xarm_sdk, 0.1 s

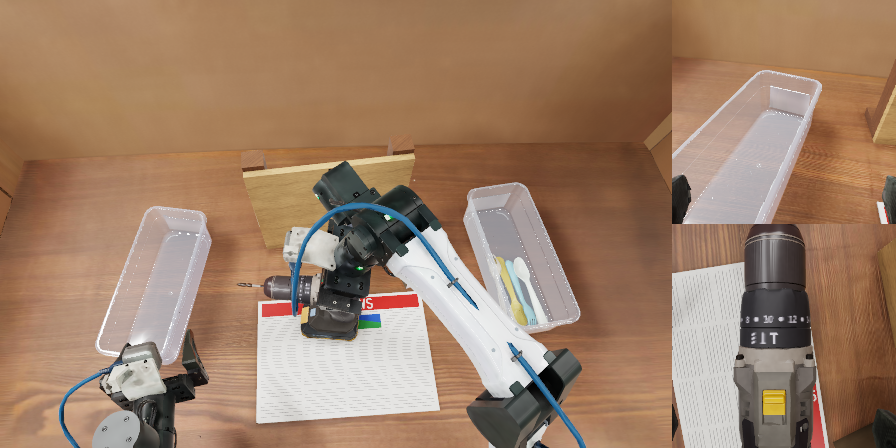R 312 26 253, 4 35 -94, 99 -15 -1, 94. L 224 304 208, 95 17 -24, 19 -98 3, 94. Camera 45 21 933, 47 -1 -88, -3 -100 -1
right.set_servo_cartesian([311.9, 25.6, 252.6, -179.5, -20.7, 81.4])
right.set_gripper_position(840)
left.set_servo_cartesian([224.2, 304.2, 208.3, 173.9, -75.8, 16.7])
left.set_gripper_position(840)

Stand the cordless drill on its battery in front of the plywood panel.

right.set_servo_cartesian([312.5, 31.9, 219.2, -180.0, -20.9, 81.6])
right.set_gripper_position(850)
left.set_gripper_position(848)
